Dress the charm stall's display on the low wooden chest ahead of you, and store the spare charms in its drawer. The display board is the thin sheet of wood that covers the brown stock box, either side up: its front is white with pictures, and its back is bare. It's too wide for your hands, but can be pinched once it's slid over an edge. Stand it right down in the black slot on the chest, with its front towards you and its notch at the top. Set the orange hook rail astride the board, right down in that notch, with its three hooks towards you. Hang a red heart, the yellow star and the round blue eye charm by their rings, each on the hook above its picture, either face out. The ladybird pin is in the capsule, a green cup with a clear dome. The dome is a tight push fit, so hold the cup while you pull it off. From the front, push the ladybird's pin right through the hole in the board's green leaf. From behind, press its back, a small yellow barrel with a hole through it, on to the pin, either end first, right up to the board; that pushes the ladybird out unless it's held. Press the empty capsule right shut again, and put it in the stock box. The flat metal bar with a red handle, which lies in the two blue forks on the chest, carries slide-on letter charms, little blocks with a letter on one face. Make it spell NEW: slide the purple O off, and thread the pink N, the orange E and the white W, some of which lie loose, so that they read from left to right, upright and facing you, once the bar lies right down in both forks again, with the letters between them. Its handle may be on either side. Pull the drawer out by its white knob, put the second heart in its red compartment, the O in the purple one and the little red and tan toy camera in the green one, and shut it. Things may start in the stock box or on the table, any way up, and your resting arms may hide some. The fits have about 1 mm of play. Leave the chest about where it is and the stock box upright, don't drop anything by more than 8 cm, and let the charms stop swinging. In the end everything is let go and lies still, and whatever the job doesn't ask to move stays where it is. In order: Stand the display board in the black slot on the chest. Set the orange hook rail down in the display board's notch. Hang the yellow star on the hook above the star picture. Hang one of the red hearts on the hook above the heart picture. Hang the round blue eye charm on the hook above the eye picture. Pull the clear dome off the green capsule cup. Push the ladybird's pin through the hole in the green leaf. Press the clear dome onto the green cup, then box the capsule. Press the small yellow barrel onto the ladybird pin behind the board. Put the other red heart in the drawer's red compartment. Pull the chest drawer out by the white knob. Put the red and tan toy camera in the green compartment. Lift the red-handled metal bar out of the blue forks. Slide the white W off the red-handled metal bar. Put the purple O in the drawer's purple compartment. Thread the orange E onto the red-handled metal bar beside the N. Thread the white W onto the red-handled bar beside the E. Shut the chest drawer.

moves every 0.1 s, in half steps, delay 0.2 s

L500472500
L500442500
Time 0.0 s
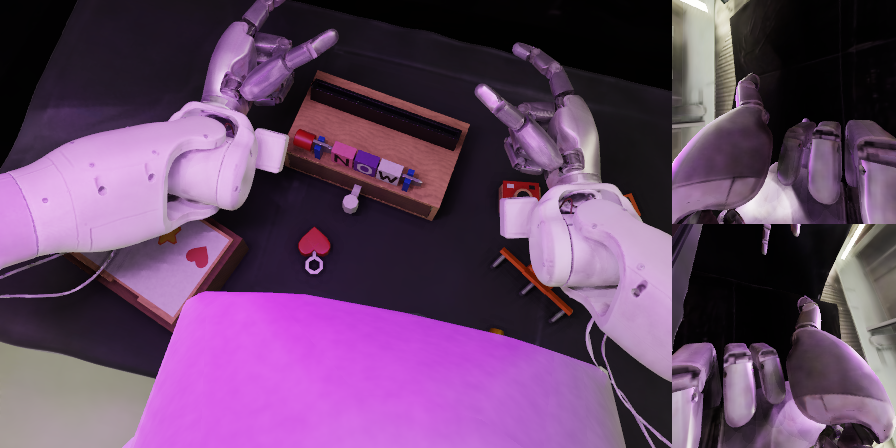C574 R549648336420497560447455428095e605610226 L498643352593486534474541587097e408607273

L498428500
L498426500e472484486
L497428503e476490485
L496438501
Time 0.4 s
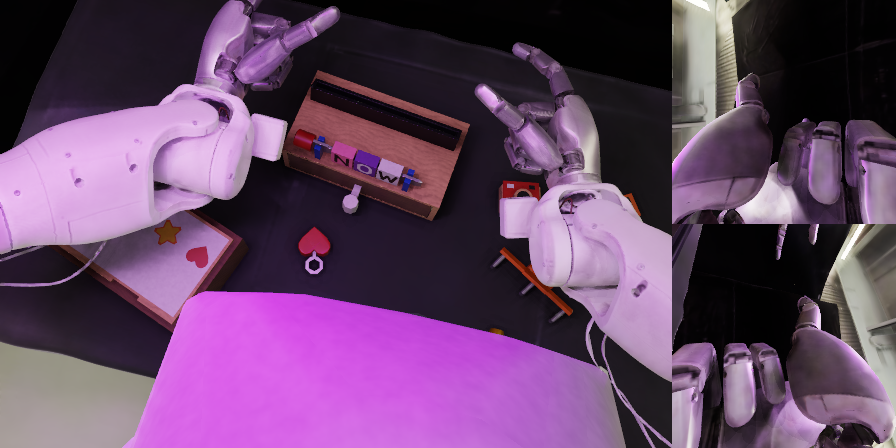C574 R549648336420497560447455428095e605610226 L499631352593486534475541587097e405602272

L498462500
L498492500
hold
hold
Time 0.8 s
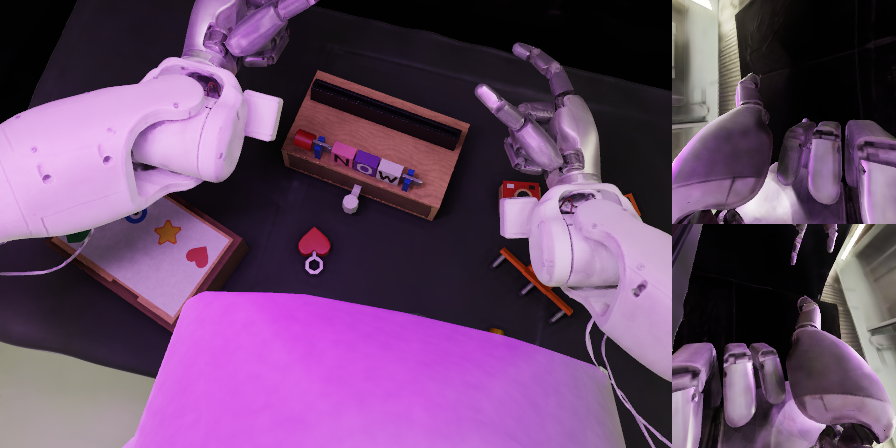C574 R549648336420497560447455428095e605610226 L498621352593486534475541587097e401599271

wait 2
L503500497500502502500e500498502
L516502488499508504500e501490504
L531504476496518509500e502480508
L541510465495526514500e502472510
L544516454495530520500e503464512
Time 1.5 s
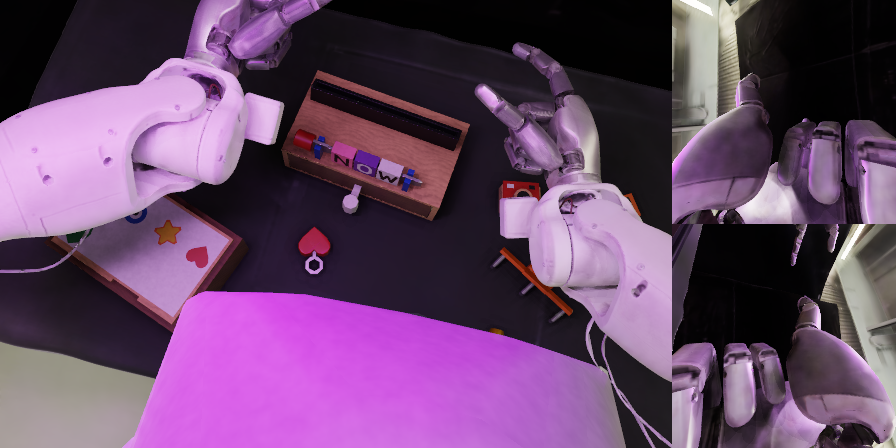C574 R549648336420497560447455428095e605610226 L501621350595489530477542588097e401598271

L542524443494534526500e503454512
L534536436492538533500e502446510
L519546434491538539500e502442508
L497556431491536546500e499438502
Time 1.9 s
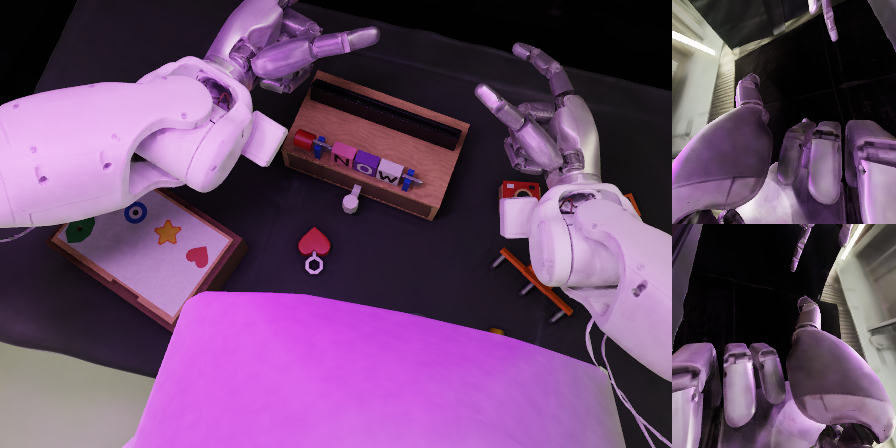C574 R549648336420497560447455428095e605610226 L510628337599511502494544589097e402588274

L472564435490532550500e498436499
L446566441489528554500e496434493
L425566446489526558500e495434487
L404562453489522558500e494438483
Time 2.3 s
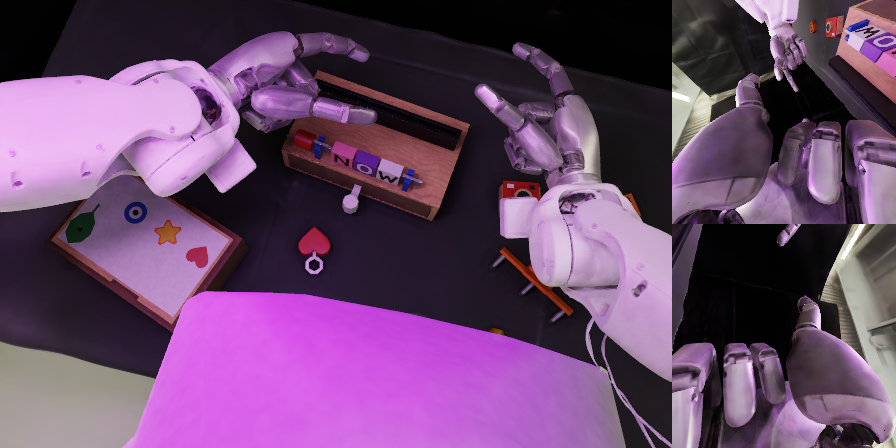C574 R549648336420497560447455428095e605610226 L504643322585546475498551586097e401574273

L385554460490516560500e492440477
L377542468491510558500e492446475
L376528475494508551500e491452473
L381520477495506547500e491458473
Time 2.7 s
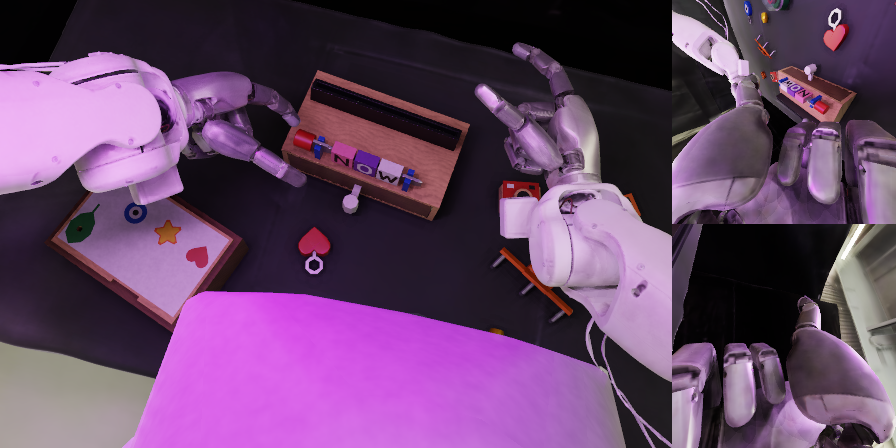C574 R549648336420497560447455428095e605610226 L480655313553575461484554583097e400562269

L395510482493502541500e492466475
L412504484495502532500e493474479
L436500489497502523500e494480485
L464498494499500513500e498490490
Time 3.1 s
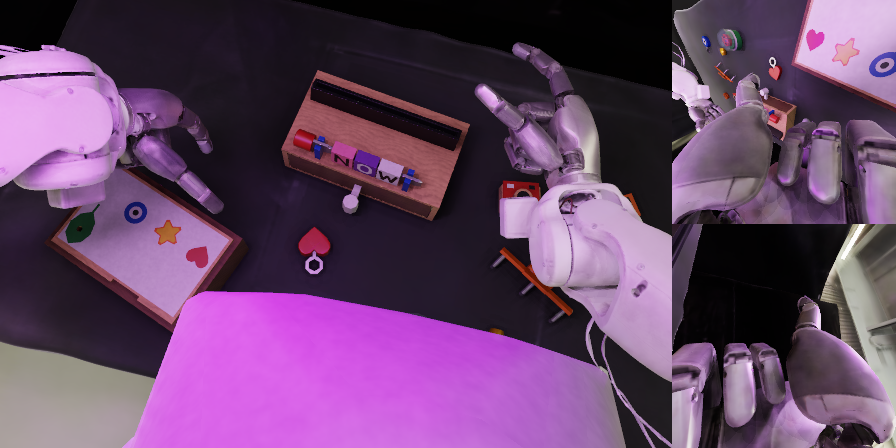C574 R549648336420497560447455428095e605610226 L459658309529585457472551581097e398555265

L487500499e500496498
hold
hold
hold
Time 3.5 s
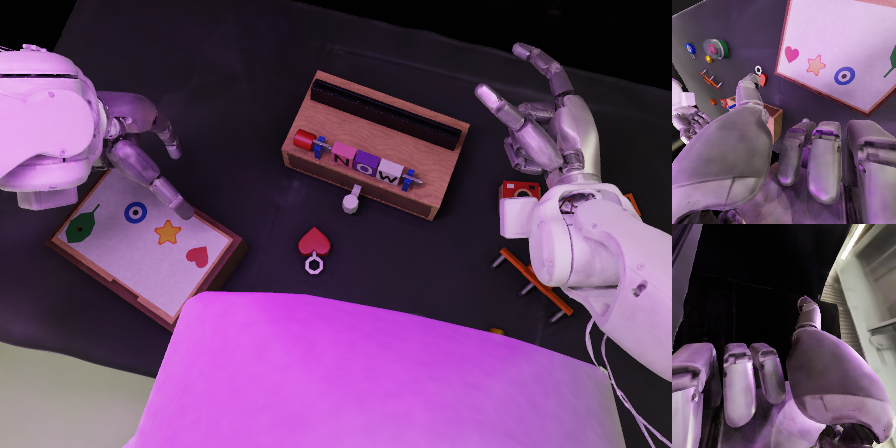C574 R549648336420497560447455428095e605610226 L452658308522587456468549581097e398552263

hold
L502500500498500500460
L502500500498500500460
L500500498500500500482
hold
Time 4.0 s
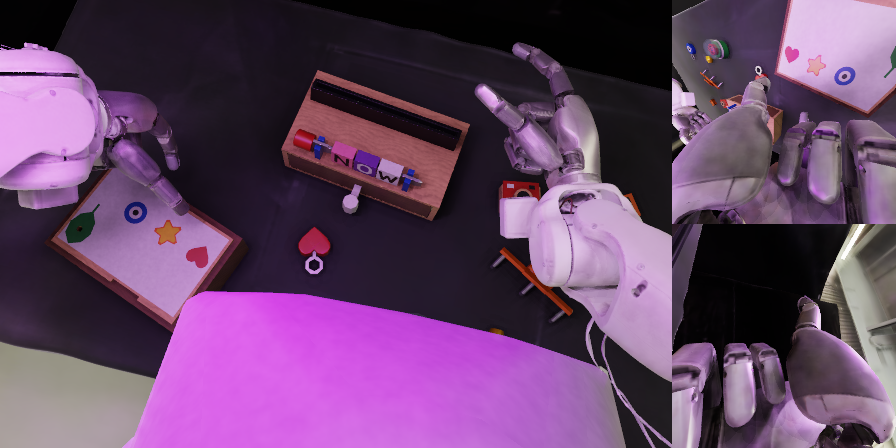C574 R549648336420497560447455428095e605610226 L452658308522587455468550581063e398552263

hold
hold
hold
hold
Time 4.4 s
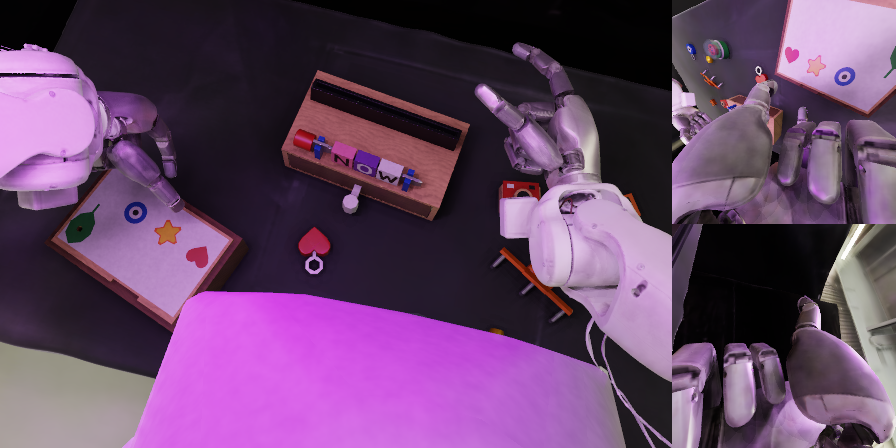C574 R549648336420497560447455428095e605610226 L452658307522587455468550581051e398552263

L498512499
L498524499
L498528499e528490520
L498516499e531480517
L498516499
L496524499
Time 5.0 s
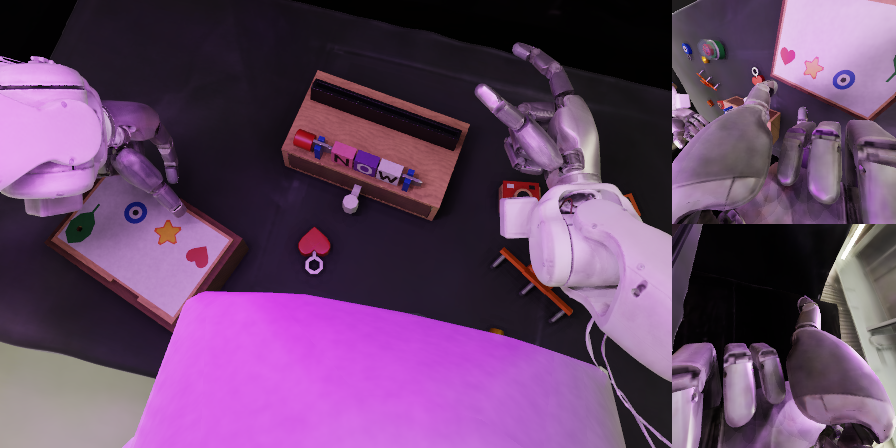C574 R549648336420497560447455428095e605610226 L451663307522587455468550581051e401552266

L495528497
L498518499e524494515
L500516500e529492518
L500522500
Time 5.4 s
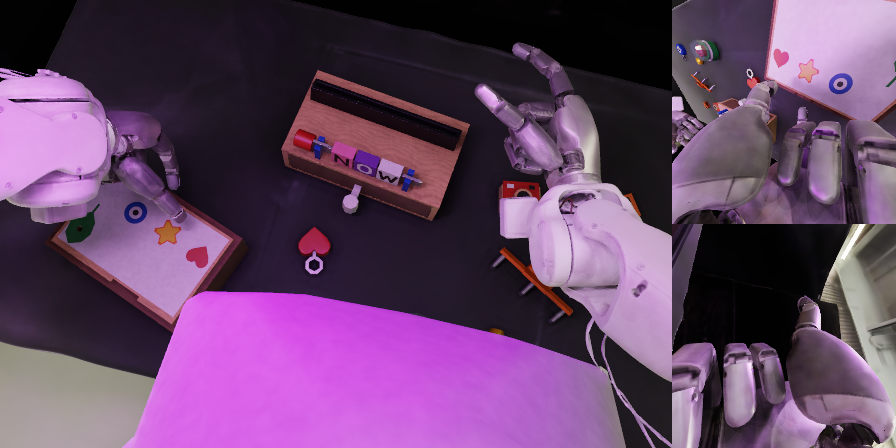C574 R549648336420497560447455428095e605610226 L450668307522587455468550580051e403553268

L500528498
L500518500
L494508491
L490502484
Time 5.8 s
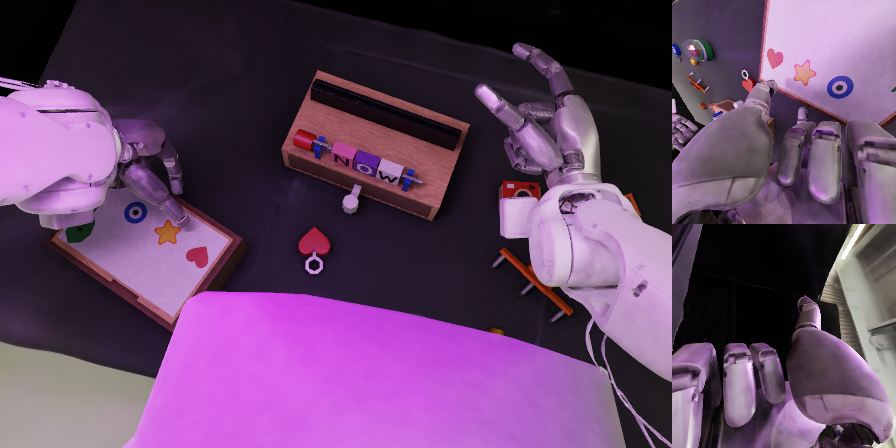C574 R549648336420497560447455428095e605610226 L450672307522587455468550581051e407554271

L490500484e505488497
L490500486e508486498
L494500491
L494500491
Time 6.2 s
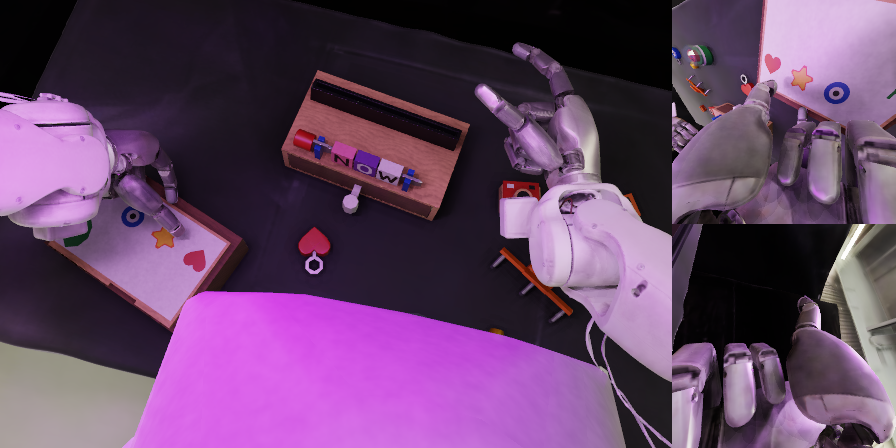C574 R549648336420497560447455428095e605610226 L448673304522587455468550581051e407553271

L493500489
L493500489
L494500491
L494500493
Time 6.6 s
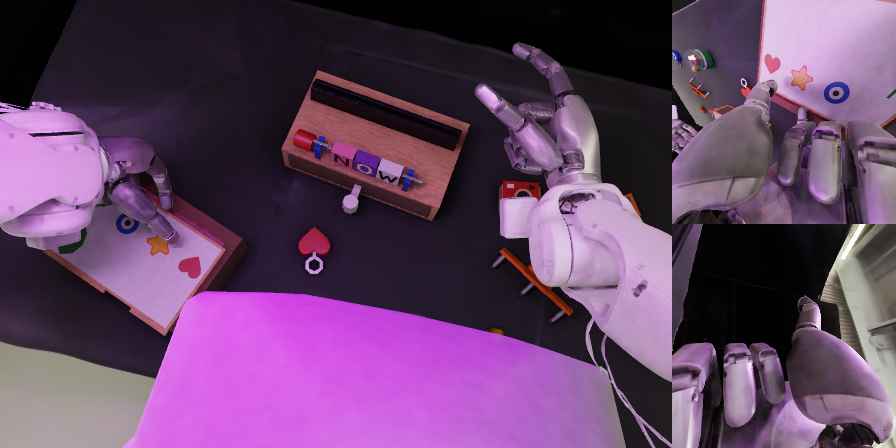C574 R549648336420497560447455428095e605610226 L447673301522587455468550581051e406552270

L496500493
L496500493
L496500493e506492501
L497500495e508492500
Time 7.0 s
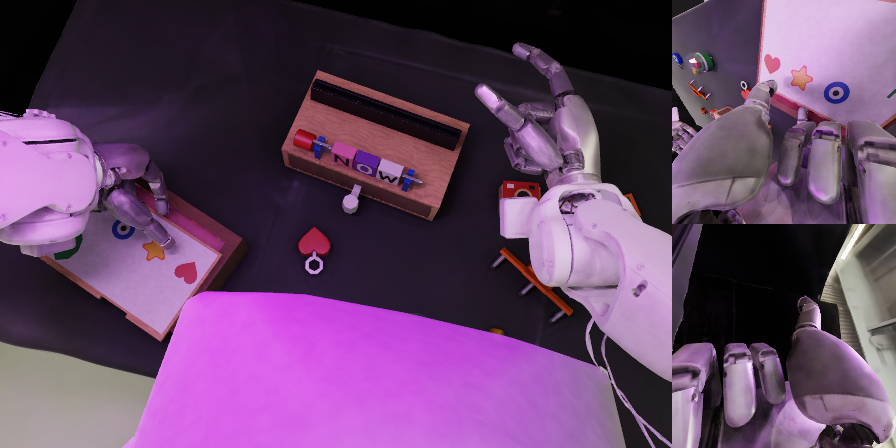C574 R549648336420497560447455428095e605610226 L446673300522587455468550581051e405551269

hold
L497500497
L497500495
L497500495
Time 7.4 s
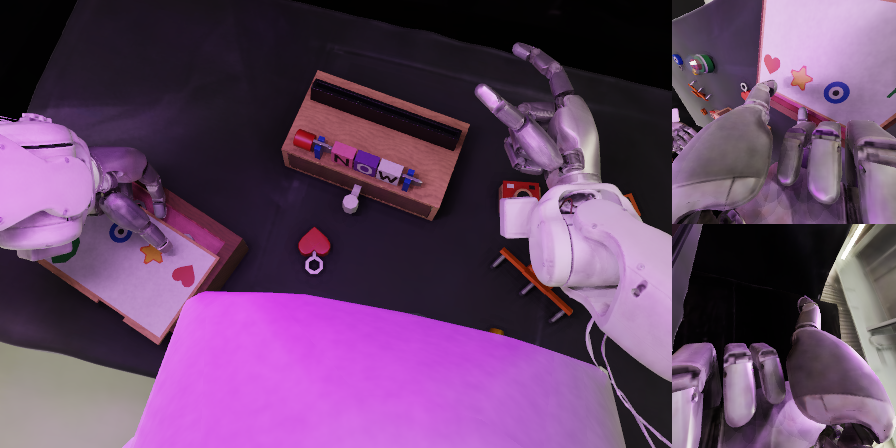C574 R549648336420497560447455428095e605610226 L445673299522587455468550581051e406550269

L497500495
L497500495
L497500495
L497500495
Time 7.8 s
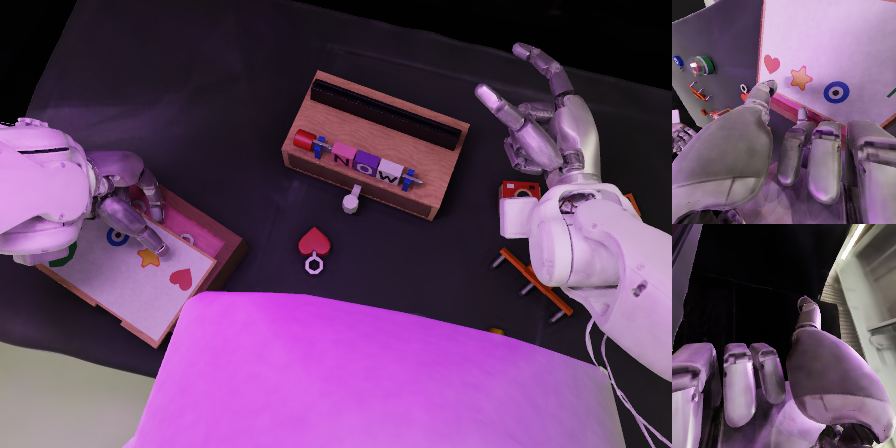C574 R549648336420497560447455428095e605610226 L444673298522587455468550581051e405550268

L499498494
L499498496
hold
hold
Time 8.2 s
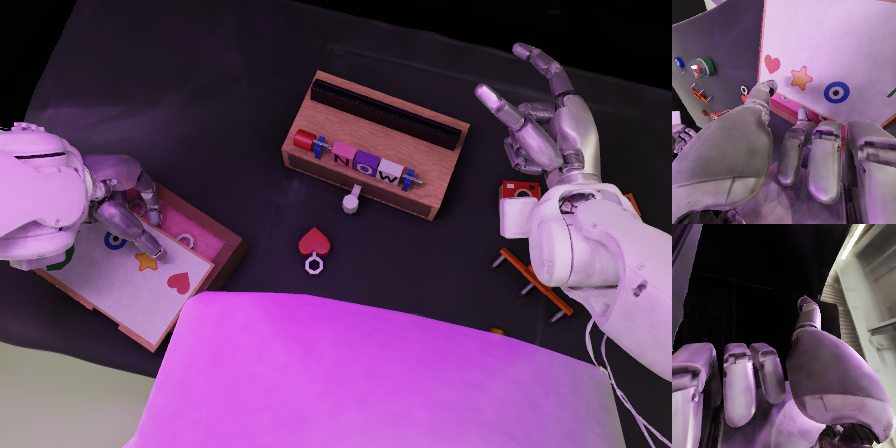C574 R549648336420497560447455428095e605610226 L444673296522587455468550581051e405550268

hold
hold
L502472508500500500472
L505444513500500500472
L499438523502500500493
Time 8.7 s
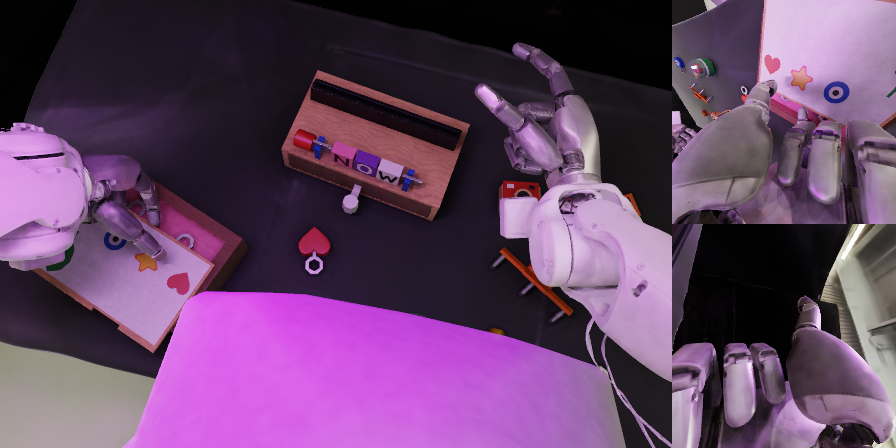C574 R549648336420497560447455428095e605610226 L444670297522587455468550581032e405548266

L491440529
L494466518
L499490504
hold
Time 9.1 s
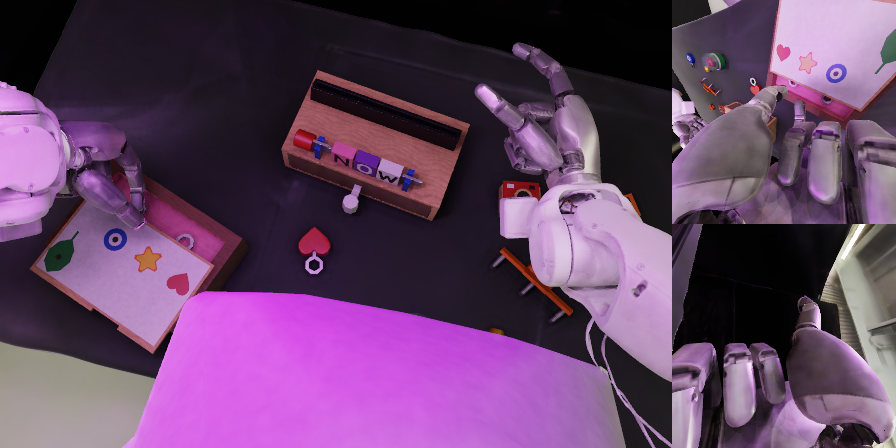C574 R549648336420497560447455428095e605610226 L443659301522587456468549581020e404542261

hold
hold
L489502497494496491500
L476504495488492484500
L474504496487490482500
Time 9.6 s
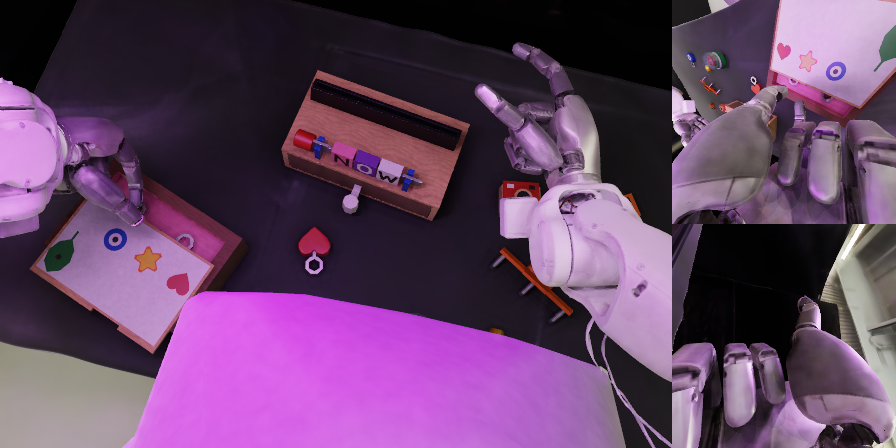C574 R549648336420497560447455428095e605610226 L442659301525585454468552580020e403542260

L474504496487490481500
L474504494487490479500
L478504495489490480500e492510500
L478504495489490482500e497508505
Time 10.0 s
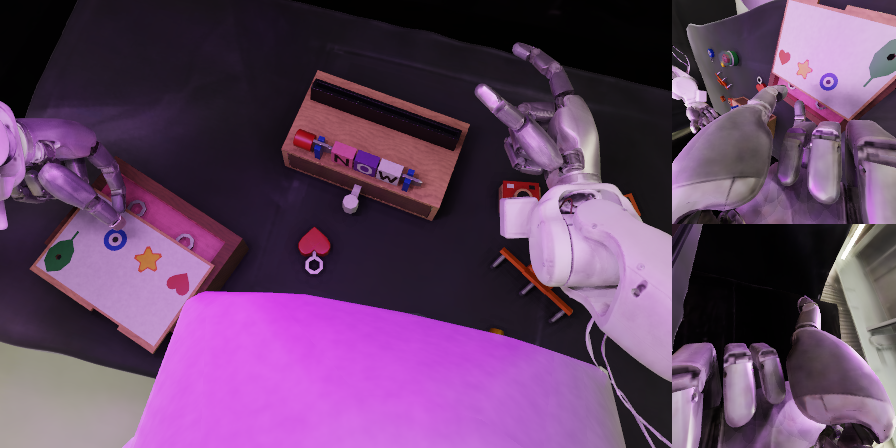C574 R549648336420497560447455428095e605610226 L436660300540576448471564571020e398546258

L474506494487490482500
L474506494487488482500
L474506494489488482500
L474506494489488482500e493518504
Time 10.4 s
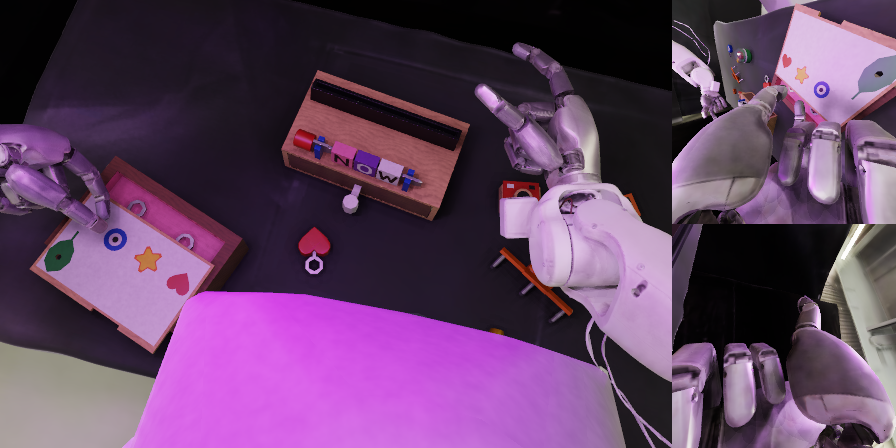C574 R549648336420497560447455428095e605610226 L432661299552566446475572564020e395549258

L474506494487488482500e498516509
L485504496494494491500
L486504495494492491500
L478502495490488486500
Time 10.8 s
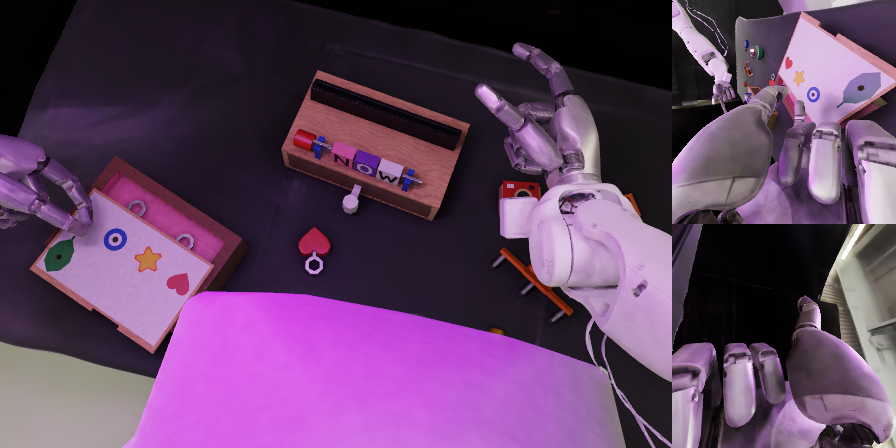C574 R549648336420497560447455428095e605610226 L426662298565554446479580556020e392554258

L471506493490486484500
L483504496493492489500
L485504496493490489500
L478504495490486486500
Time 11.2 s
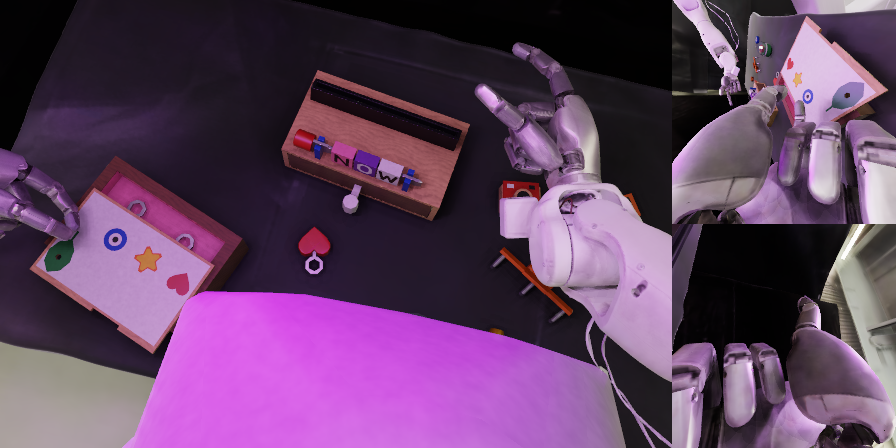C574 R549648336420497560447455428095e605610226 L422663296574544449483585549020e389559257

L473506492490486484500
L485504496494492491500
L485504496494490491500
L476504494491484488500
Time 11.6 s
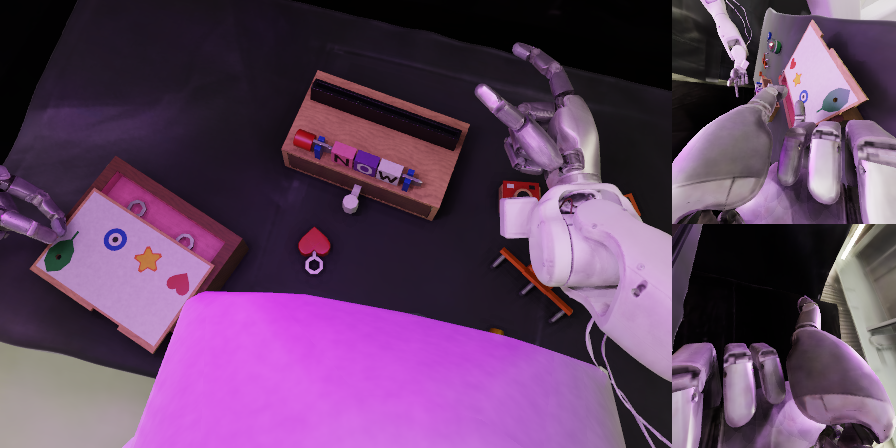C574 R549648336420497560447455428095e605610226 L418664295582534453487589543020e387564255

L473506492490482486500
L485504496494490491500e480526476
L486504493494490491500e479526474
L478504493491484488500
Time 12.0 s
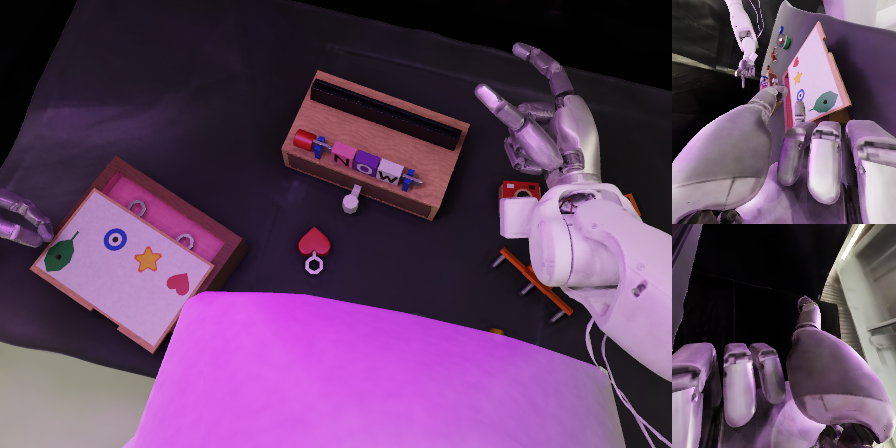C574 R549648336420497560447455428095e605610226 L413664294588524460491593536020e384568252

L475506492490482486500
L475508490490480486500
L475506490490478486500
L479506491491482490500
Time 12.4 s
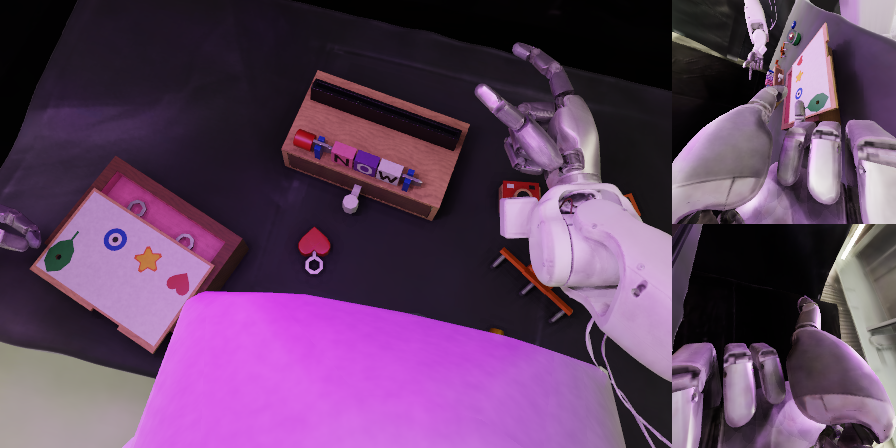C574 R549648336420497560447455428095e605610226 L408665293595513471496596529020e381573248

L479508489489480490500
L476508487489476488500
L483506490492482492500
L485506489492478492500
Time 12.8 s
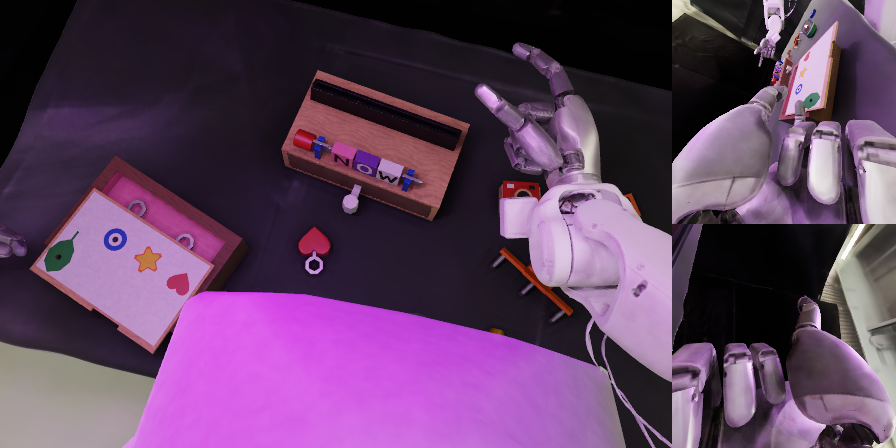C574 R549648336420497560447455428095e605610226 L404667291599502486501598521020e379577245

L480508486489470488500
L487504491494482493500
L491506490494482493500
L486508487492470492500e499498496
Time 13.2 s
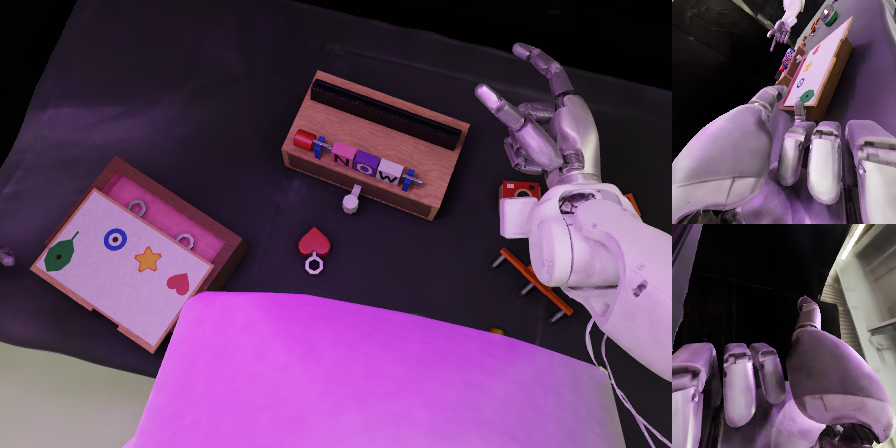C574 R549648336420497560447455428095e605610226 L401668289600496501504599516020e378577244

L489510480490466492500
L492508483490466494500
L498512482491466496500
L502512481491466496500
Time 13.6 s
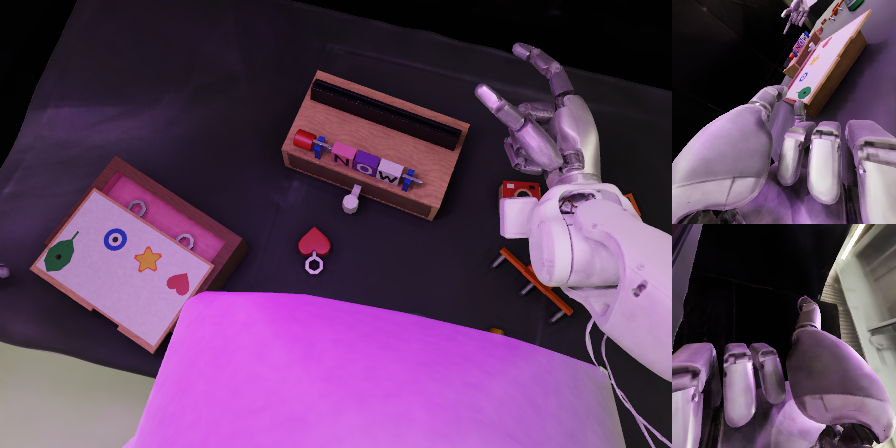C574 R549648336420497560447455428095e605610226 L398670285596491527507599510020e379576245

L507512480491466498500
L512512481492464500500
L517512484494468499500e500494498
L519512485494472501500e499498494
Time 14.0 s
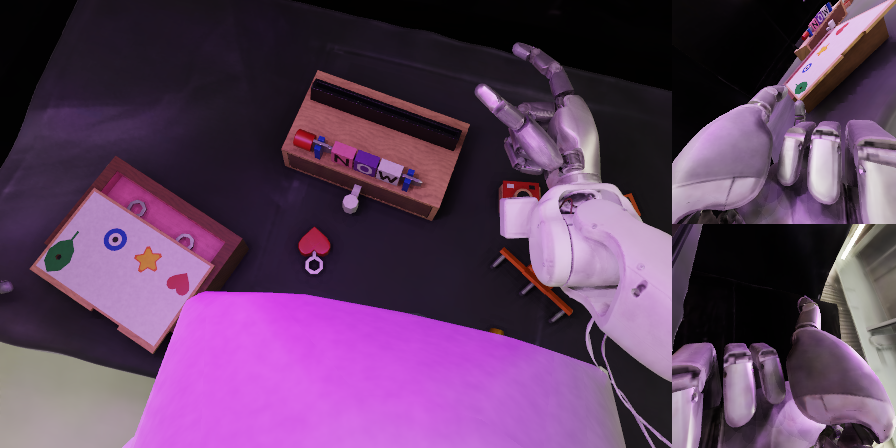C574 R549648336420497560447455428095e605610226 L400672281585492553506600506020e380574246

L516508488496478501500
L516508490498482500500
L520510491497480503500
L524510488497480503500
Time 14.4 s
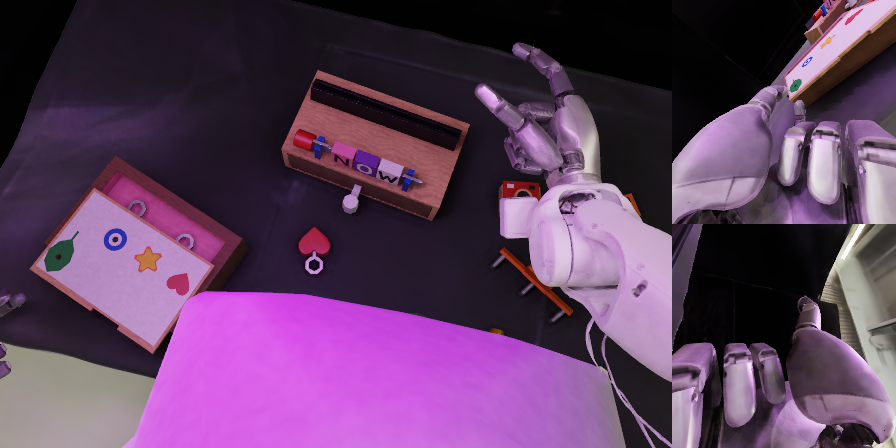C574 R549648336420497560447455428095e605610226 L403674279575494566505600504020e380574246

L520508491498484500500
L519506493498488500500
L521506495499490502500
L521506495499490502500
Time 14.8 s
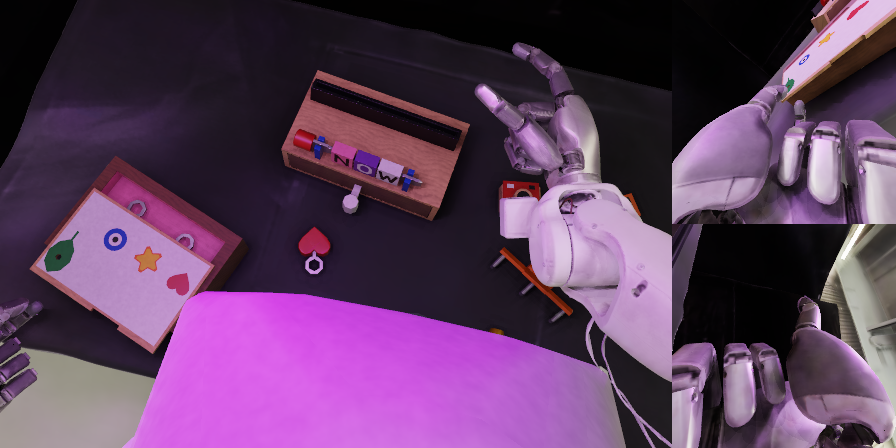C574 R549648336420497560447455428095e605610226 L408676277565496576503600502020e379575244

L520504497498490500500
L518504498500492500500
L516504498500494500500
L514502499500494502500
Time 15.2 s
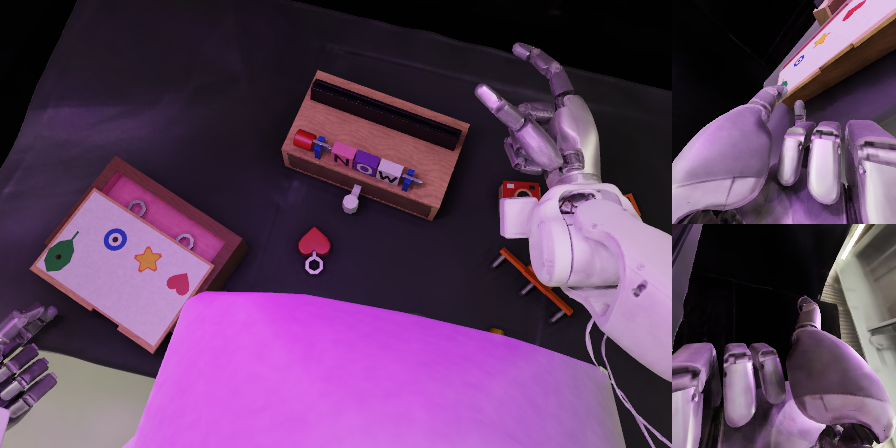C574 R549648336420497560447455428095e605610226 L412677275560499580502600501020e377576240

L510504498496496499500
L506504499
hold
hold
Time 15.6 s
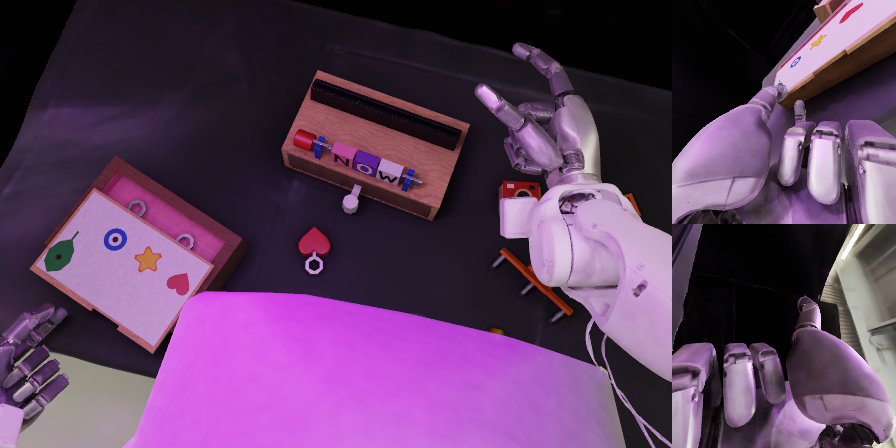C574 R549648336420497560447455428095e605610226 L415678275558500581503600499020e376577239

hold
L506500499500498502500
L510502498
L510502498
L508502500500500500500
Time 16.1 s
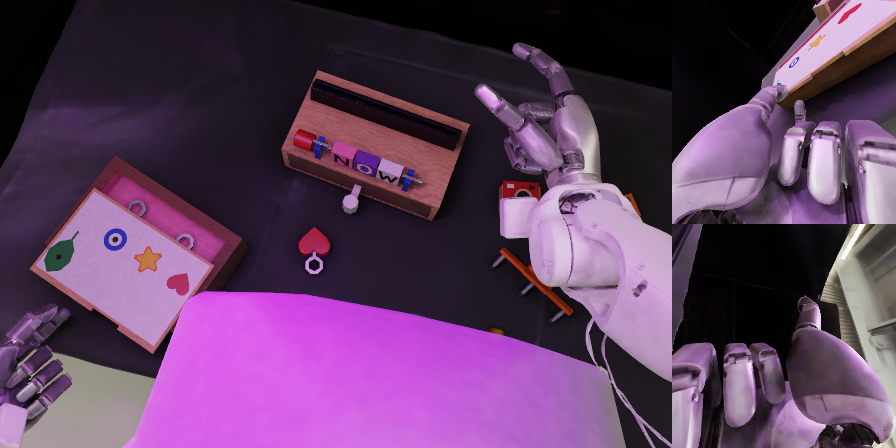C574 R549648336420497560447455428095e605610226 L416678275558500582502600498021e376577238

L504500501
hold
hold
hold
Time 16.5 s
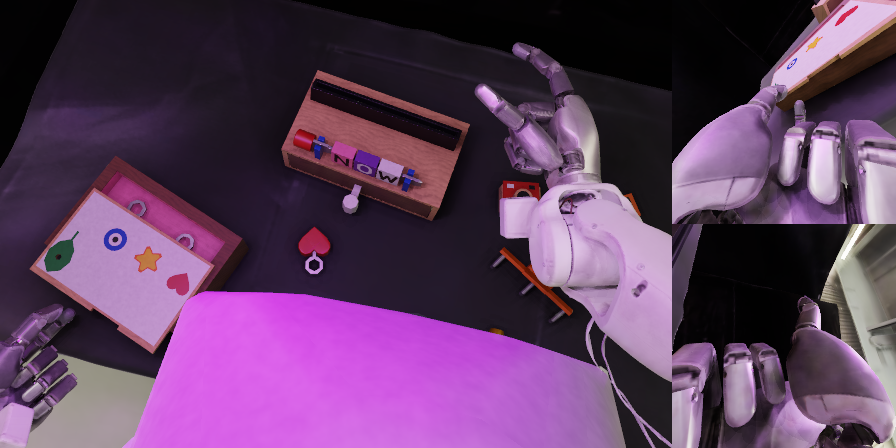C574 R549648336420497560447455428095e605610226 L417679275558500582502600498021e376578238

L503500495500502498500e500502500
L515500484499506494500e501502504
L530498470495512489500e502502508
L542496453492518485500e502502510
L550494443491524482500e503504512
L558490432490526478500e505506513
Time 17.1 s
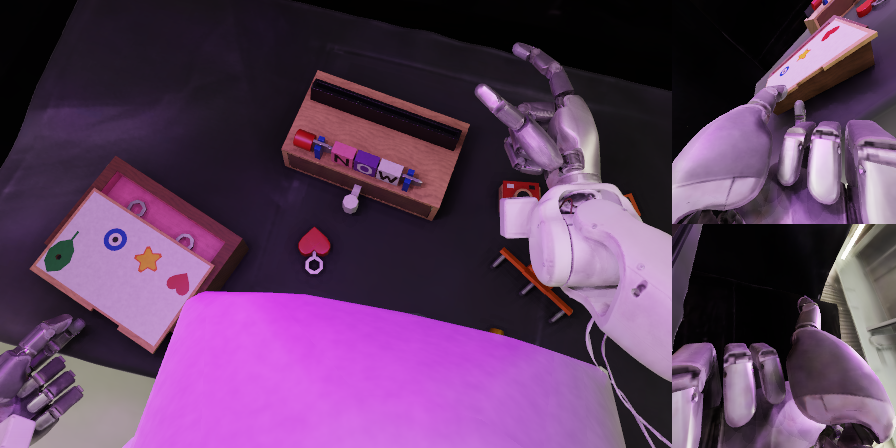C574 R549648336420497560447455428095e605610226 L423678269565498576510599495021e377578239

L560486424488526474500e506510515
L558484418485526473500e506512515
L555480421485524473500e505514513
L547476425486522475500e504514509
